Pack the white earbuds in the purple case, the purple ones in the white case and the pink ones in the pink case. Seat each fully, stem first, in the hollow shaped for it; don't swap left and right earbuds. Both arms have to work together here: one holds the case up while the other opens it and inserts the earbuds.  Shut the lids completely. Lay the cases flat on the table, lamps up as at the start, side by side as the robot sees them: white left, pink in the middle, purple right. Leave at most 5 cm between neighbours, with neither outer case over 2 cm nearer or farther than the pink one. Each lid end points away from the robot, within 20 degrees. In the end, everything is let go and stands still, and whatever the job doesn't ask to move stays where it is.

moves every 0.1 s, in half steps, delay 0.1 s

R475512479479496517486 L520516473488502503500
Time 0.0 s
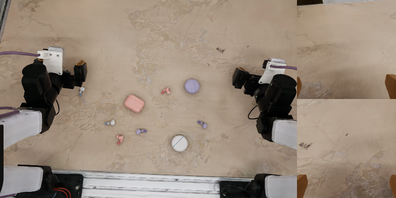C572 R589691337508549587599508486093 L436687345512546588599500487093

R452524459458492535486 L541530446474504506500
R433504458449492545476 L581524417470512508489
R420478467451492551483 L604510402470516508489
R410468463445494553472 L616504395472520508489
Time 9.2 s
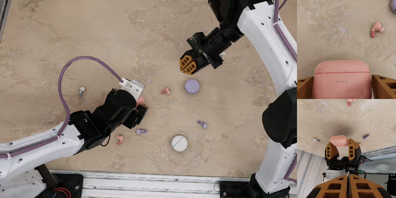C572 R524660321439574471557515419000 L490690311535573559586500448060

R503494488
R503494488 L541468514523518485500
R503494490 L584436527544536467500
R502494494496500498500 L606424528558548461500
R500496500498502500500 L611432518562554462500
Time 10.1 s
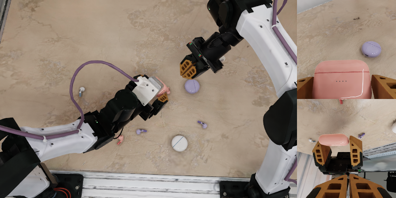C572 R524662316441573466557508418000 L510681319564540566570507429060

R450544503512502503500 L549474489535530486500
R449544525521504509500 L533468488525522487500
R452536539525504511500 L523460487519518487500
R454526543527504512500 L517470487513514489500
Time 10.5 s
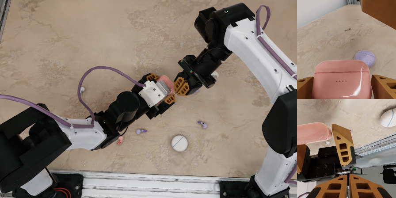C572 R521668307445572458559497419000 L515681320571529564563514424060

R459516548529504514500 L515482487510514493500
R465512548529504514500 L513486485508512496500
R467508550527504514500 L509492487506510498500
R469506550527504514500 L503500490504506500500
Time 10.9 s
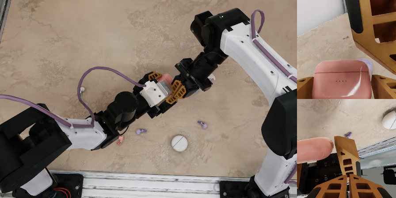C572 R519670306445573458558497419000 L517678319574524562561515422060

R469504550527502514500 L502504492
R469506550527502514500 L498510494
R471504548525502513500 L498510496
R472504544523502513500 L496510496
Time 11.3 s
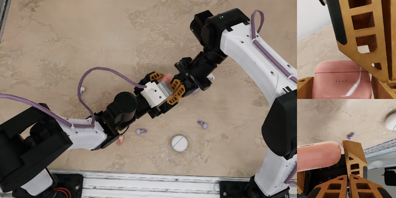C572 R518670308445573460558499419000 L518677319576522561559516421060

R478502539521502511500 L496510496
R482502535519500511500 L496508498
R486502529516500507500 L498504500
R489502521512500505500
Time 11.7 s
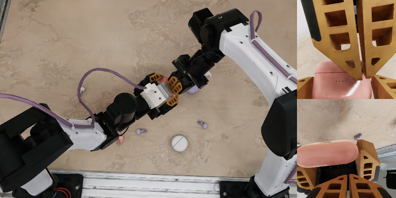C572 R516670310442573464557505418000 L518678318576523561558516420060

R495500514508500504500
R496500508
hold
hold
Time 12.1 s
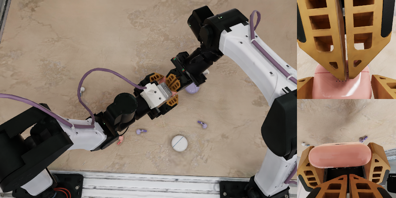C572 R515671313441574467557510418000 L518678318576523561558516420060

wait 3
R496502504502498506500
R492506508505498512500
R495512510505498512500
R499520510503496512500
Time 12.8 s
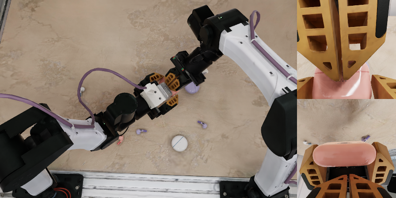C572 R515670313439573468557512418000 L518678318576523561558516420060

R505524510502496508500
R509528510502496506500
R513536509
R515538511498500500500
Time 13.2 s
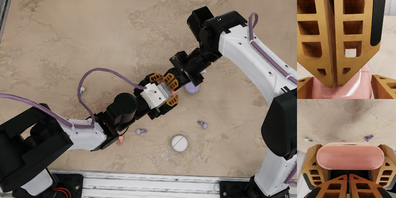C572 R513671314437571469557516420000 L518678318576523561558516420060

R515534511
R513532509
R510530507
R510530505
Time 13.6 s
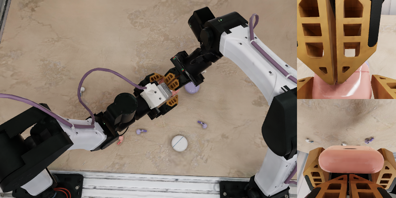C572 R514672314436571470557517420000 L518678318576524560558516420060

R512530505494498498500
R512530503494498498500
R514526503494498498500
R514516501
